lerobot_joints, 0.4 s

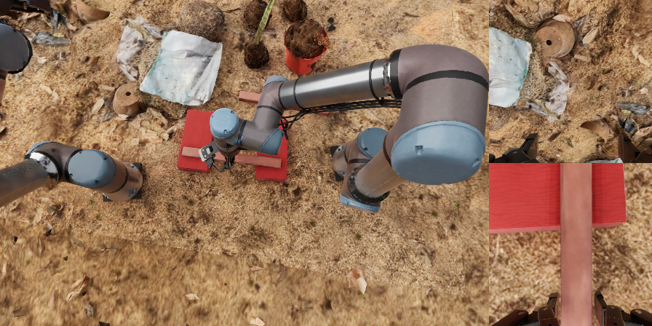R joints 157 -83 126 -132 -90 -9, 47 17 36, 0 -1 -100, -98 22 0, 43. L joints 71 -127 111 -102 -82 -14, 368 493 412, 49 -2 -87, 3 100 0, 88. Camera -243 -12 978, 27 -2 -96, -9 -100 -1
{"right_j1.pos": 157.0, "right_j2.pos": -82.7, "right_j3.pos": 125.7, "right_j4.pos": -132.1, "right_j5.pos": -90.0, "right_j6.pos": -9.5, "right_grip.pos": 49, "left_j1.pos": 71.3, "left_j2.pos": -127.2, "left_j3.pos": 111.1, "left_j4.pos": -101.6, "left_j5.pos": -81.9, "left_j6.pos": -14.4, "left_grip.pos": 100}

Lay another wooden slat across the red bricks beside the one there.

{"right_j1.pos": 150.7, "right_j2.pos": -93.5, "right_j3.pos": 124.7, "right_j4.pos": -120.8, "right_j5.pos": -89.9, "right_j6.pos": -15.7, "right_grip.pos": 66, "left_j1.pos": 71.3, "left_j2.pos": -127.2, "left_j3.pos": 111.1, "left_j4.pos": -101.6, "left_j5.pos": -81.9, "left_j6.pos": -14.4, "left_grip.pos": 100}
